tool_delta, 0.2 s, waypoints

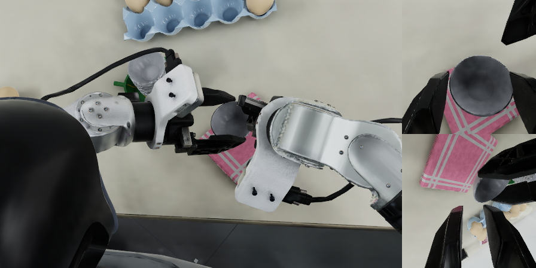R -77 620 279, -37 81 45, -83 -51 25, 19. L -119 643 297, 84 51 18, 22 -2 -98, 56. Camera 727, -22 89 39, 97 24 0

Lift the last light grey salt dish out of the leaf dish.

R500500500500500500501 L503497504500500501489
